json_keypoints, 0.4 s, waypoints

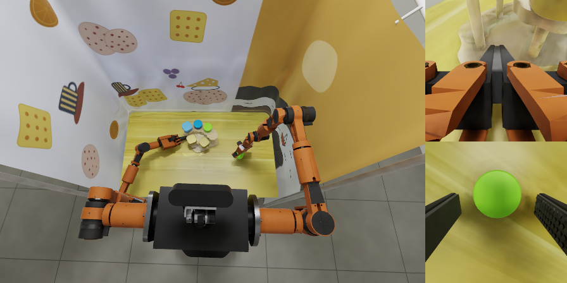R 414 -203 55, 5 3 -100, 58 -82 0, 72. L 518 164 27, 45 -73 -52, -86 -52 -1, 0. Camera -14 -27 1377, 35 0 -93, 4 -100 1
{"right": {"points": [407.4, -206.6, 174.5, 387.6, -165.1, 54.5, 440.3, -240.1, 54.9]}, "left": {"points": [464.3, 252.1, 89.4, 509.1, 159.3, 27.1, 526.3, 169.6, 27.3]}}

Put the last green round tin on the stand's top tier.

{"right": {"points": [409.6, -205.3, 146.3, 388.8, -163.6, 26.5, 441.8, -239.5, 26.6]}, "left": {"points": [463.5, 252.3, 88.5, 507.5, 159.9, 25.1, 524.6, 170.1, 25.2]}}
